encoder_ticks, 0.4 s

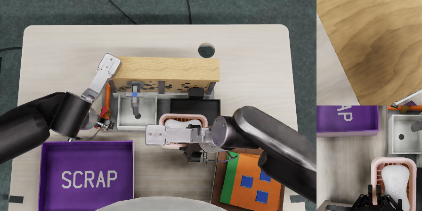R joints 28 43 -58 -115 -10 56 57, 290 -67 124, 6 34 -94, 100 -5 4, 8. L joints -52 43 88 -95 -104 45 42, 373 155 59, 19 -9 -98, -45 -89 0, 10. Camera 145 -1 1092, 25 0 -97, -1 -100 0
2364,2536,1387,740,1932,2684,2699,8,1452,2537,3053,968,867,2557,2531,10

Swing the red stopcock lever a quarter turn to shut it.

2331,2508,1357,683,1906,2753,2666,0,1382,2552,3123,991,1106,2634,2247,0
